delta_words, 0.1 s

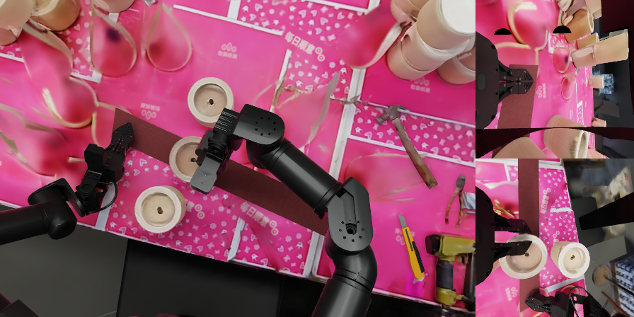R -73 1225 27, -14 95 -29, -91 0 42, 20. L -318 1332 142, 22 61 76, 96 0 -27, 0. Camera 1352, 0 100 4, 100 0 0

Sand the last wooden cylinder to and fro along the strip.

R right 22 down 5 near 9 tipright 1 close 20 L down 7 near 7 tipnear 1
